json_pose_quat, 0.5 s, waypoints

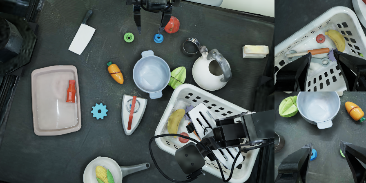R -129 -9 89, 69 12 -72, 22 -97 5, 52. L 159 178 145, 18 -17 -97, -67 -74 1, 42. Camera 171 14 753, -16 -3 -99, -23 97 1
{"right": {"position": [-0.129, -0.009, 0.089], "rotation": [0.019, -0.920, -0.113, -0.375], "gripper": 0.052}, "left": {"position": [0.159, 0.178, 0.145], "rotation": [0.048, 0.926, -0.356, 0.117], "gripper": 0.042}}

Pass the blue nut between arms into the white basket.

{"right": {"position": [-0.144, 0.007, 0.048], "rotation": [-0.016, -0.994, -0.035, -0.105]}, "left": {"position": [0.158, 0.178, 0.144], "rotation": [0.047, 0.925, -0.360, 0.112], "gripper": 0.043}}
